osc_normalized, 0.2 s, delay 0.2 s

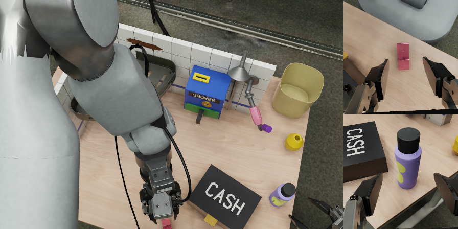R 348 -166 92, 47 73 -50, 84 -55 0, 69. L 219 142 90, -34 -21 -92, -54 84 0, 43. Camera 83 78 994, 41 14 -90, 32 -95 0

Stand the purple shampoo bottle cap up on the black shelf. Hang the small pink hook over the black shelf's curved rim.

[0.000, 0.000, 0.000, 0.000, 0.000, 0.000, -0.36, -0.007, -0.001, -0.006, 0.000, 0.000, 0.000, 0.13]
